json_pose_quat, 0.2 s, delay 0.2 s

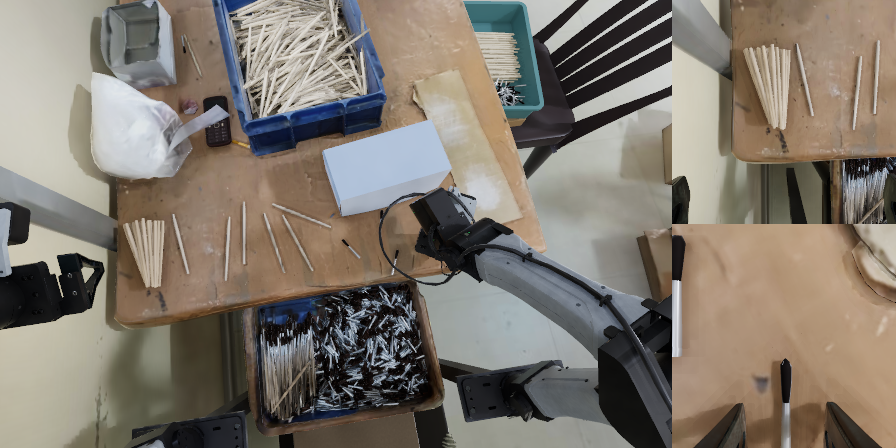R 310 -229 16, 30 -17 -94, -45 -89 2, 39. L 276 359 295, 45 -1 -89, 1 -100 1, 98. Camera 150 12 760, 29 -4 -96, -15 -99 0
{"right": {"position": [0.310, -0.229, 0.016], "rotation": [0.048, 0.957, -0.229, 0.170], "gripper": 0.039}, "left": {"position": [0.276, 0.359, 0.295], "rotation": [0.005, 0.973, 0.004, 0.230], "gripper": 0.098}}

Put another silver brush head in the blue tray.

{"right": {"position": [0.305, -0.231, 0.012], "rotation": [0.046, 0.959, -0.228, 0.162], "gripper": 0.040}}
